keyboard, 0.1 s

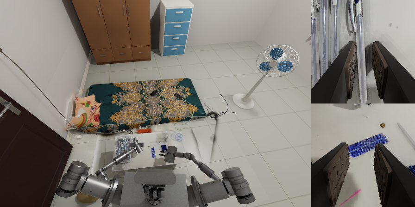R 77 1392 440, -74 62 26, 34 0 94, 24. L -191 1482 553, -7 95 30, 100 6 4, 16. Camera 1498, 1 79 62, 100 -1 0

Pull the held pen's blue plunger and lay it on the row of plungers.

R> x1 L> f1 s2
